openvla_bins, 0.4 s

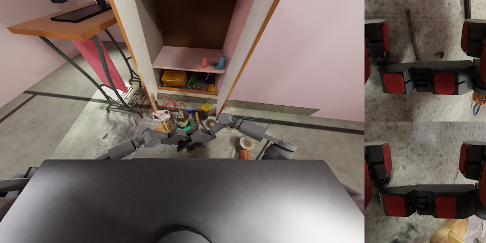R 15 243 880, -64 56 52, -74 -24 -63, 106. L 84 171 923, 66 23 72, 73 -44 -53, 106. Base. Camera 931, 0 -54 -84

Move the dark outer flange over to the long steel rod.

128 128 124 126 128 128 254 128 126 124 128 128 128 255 128 128 128
